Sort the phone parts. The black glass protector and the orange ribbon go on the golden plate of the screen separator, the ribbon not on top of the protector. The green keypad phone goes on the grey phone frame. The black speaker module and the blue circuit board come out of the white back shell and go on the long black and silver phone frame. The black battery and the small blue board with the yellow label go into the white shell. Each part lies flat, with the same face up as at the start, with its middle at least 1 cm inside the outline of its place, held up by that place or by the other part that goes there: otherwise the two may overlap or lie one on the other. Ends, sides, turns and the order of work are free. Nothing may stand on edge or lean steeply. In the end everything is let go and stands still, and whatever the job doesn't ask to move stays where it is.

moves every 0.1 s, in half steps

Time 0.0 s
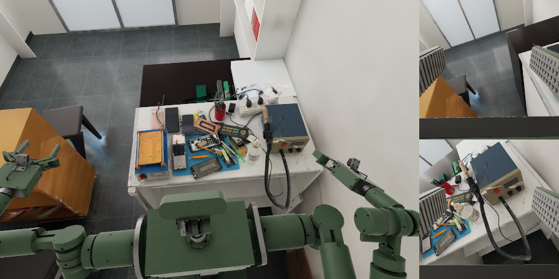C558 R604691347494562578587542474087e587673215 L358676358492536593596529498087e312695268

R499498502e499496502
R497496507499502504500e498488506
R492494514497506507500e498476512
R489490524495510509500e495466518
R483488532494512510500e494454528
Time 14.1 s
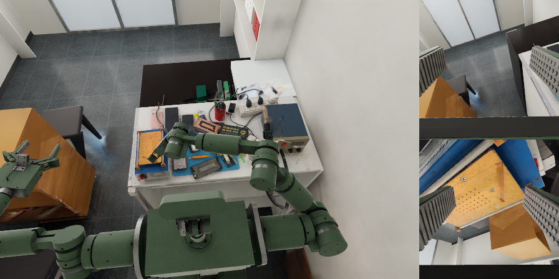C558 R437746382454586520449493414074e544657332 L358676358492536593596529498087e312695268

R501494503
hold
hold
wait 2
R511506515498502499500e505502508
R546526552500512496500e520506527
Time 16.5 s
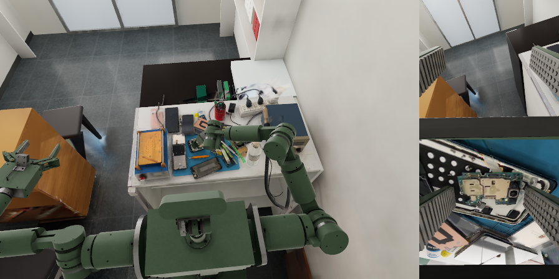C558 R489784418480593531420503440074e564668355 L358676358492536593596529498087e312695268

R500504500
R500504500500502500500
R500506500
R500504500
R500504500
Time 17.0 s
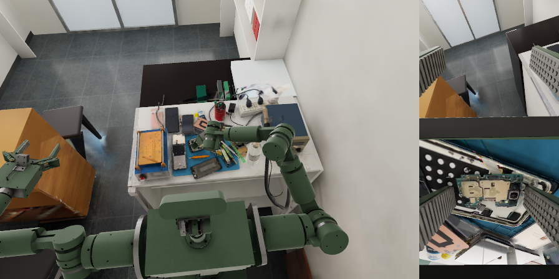C558 R489785418480593531419503441074e563669355 L358676358492536593596529498087e312695268

hold
R500500500
hold
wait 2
R501498498
R501494498
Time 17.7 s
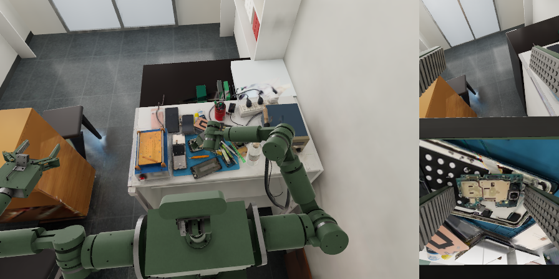C558 R489785418480593531419503441074e563669354 L358676358492536593596529498087e312695268

R501496498500502500482
R500498500500502500482
R500498500500500500488
R500498500500500500492
R500496500500500500492
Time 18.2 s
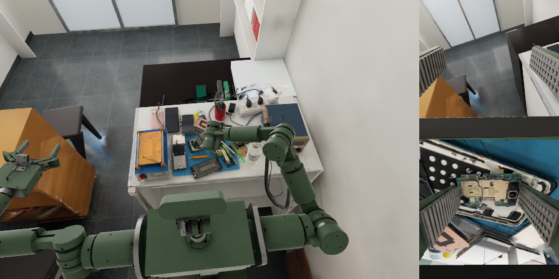C558 R489784418480593531419503442065e563668354 L358676358492536593596529498087e312695268

R500498500500500500492
hold
hold
R500494500
R500488500
R494476498500494500490
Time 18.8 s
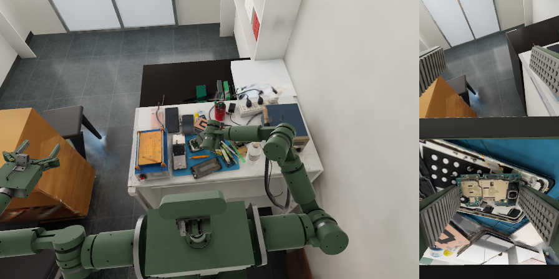C558 R489782417480593531419503441065e563667354 L358676358492536593596529498087e312695268

R487466495500488500490
R490478498500492500490
R497494501
hold
hold
R494500500500498500490e496502500
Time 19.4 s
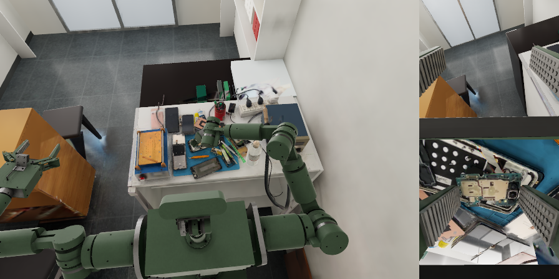C558 R487778417479593530422503437065e565667354 L358676358492536593596529498087e312695268

R475500497501490498490e485512501
R453500493501480498490e473524503
R435500486499472497490e465534502
R424500479499466497490e457542501
R418502473497464501490e458542499
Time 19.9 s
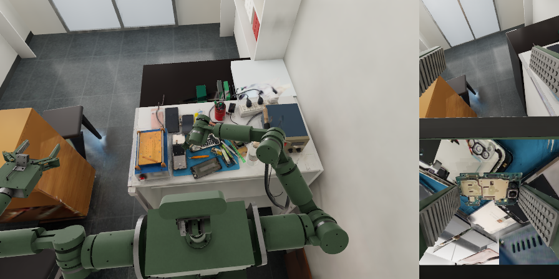C558 R472778413474594524441504420065e556675354 L358676358492536593596529498087e312695268

R422502468497466501490e458542497
R433500468499470502490e465538495
R447500471499476504490e476528495
R469500481499486502490e484518496
R490500494e494506498
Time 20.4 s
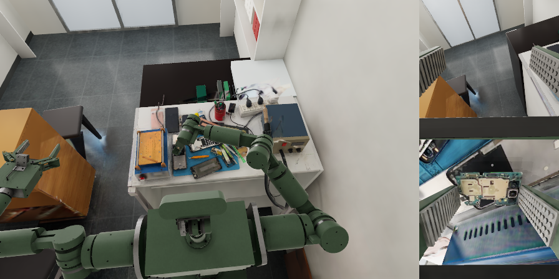C558 R458778407468593516459502409065e549683353 L358676358492536593596529498087e312695268

hold
hold
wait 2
R500512500
R500524500
R503526499500502500490
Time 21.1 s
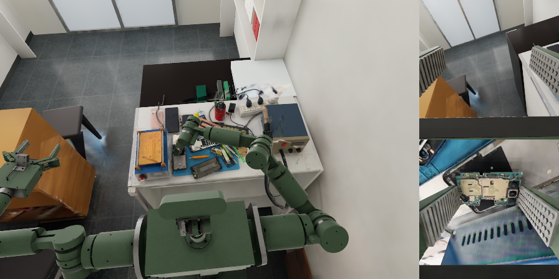C558 R458781407468593517459502409065e548684354 L358676358492536593596529498087e312695268

R503514499
R501506498
R500504500
R500504500498500499514
R500502500498500499508
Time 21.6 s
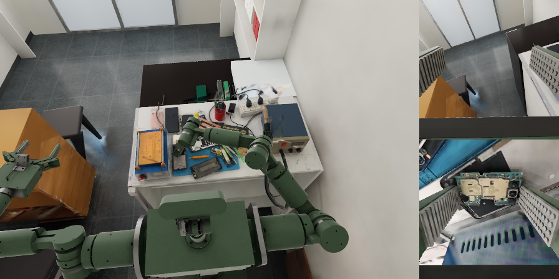C558 R458783407468593516459502409068e548685354 L358676358492536593596529498087e312695268

R500500500500500500506
hold
R500494500
R500488500
R504478501500506500460
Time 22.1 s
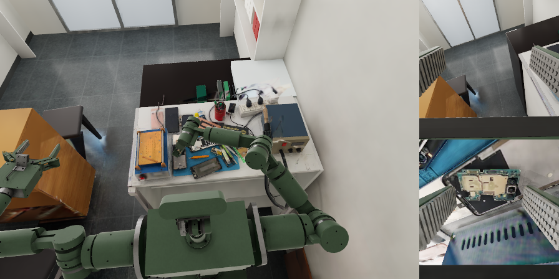C558 R458781407468593517458502409066e548684353 L358676358492536593596529498087e312695268

R509470504500512500460
R520464510499522497471
R531460514499532497491
R518476509501518498507
R503492503
